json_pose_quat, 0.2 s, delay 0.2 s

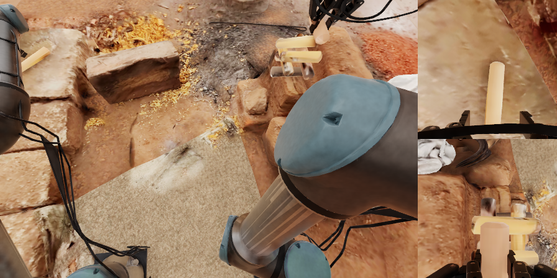R 607 -397 487, 6 0 -100, 7 100 0, 34. L 852 684 249, 40 2 -91, 54 80 26, 67. Camera 83 2 841, 45 -9 -89, -10 -99 5
{"right": {"position": [0.607, -0.397, 0.487], "rotation": [0.032, 0.034, 0.999, 0.001], "gripper": 0.034}, "left": {"position": [0.852, 0.684, 0.249], "rotation": [0.192, 0.306, 0.929, 0.076], "gripper": 0.067}}

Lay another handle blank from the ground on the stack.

{"right": {"position": [0.611, -0.408, 0.486], "rotation": [0.033, 0.034, 0.999, 0.000], "gripper": 0.001}, "left": {"rotation": [0.193, 0.306, 0.929, 0.076]}}
